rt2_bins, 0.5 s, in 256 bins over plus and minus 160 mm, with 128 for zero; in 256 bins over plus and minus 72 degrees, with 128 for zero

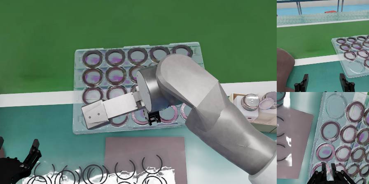R 543 -33 77, 22 10 -97, 95 22 24, 12. L 462 249 115, 95 -11 -31, -12 -99 -2, 70. Camera 293 -7 705, 43 -2 -90, -5 -100 -1

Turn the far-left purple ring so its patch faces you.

0 131 131 104 123 140 140 214 128 128 128 128 128 128 0
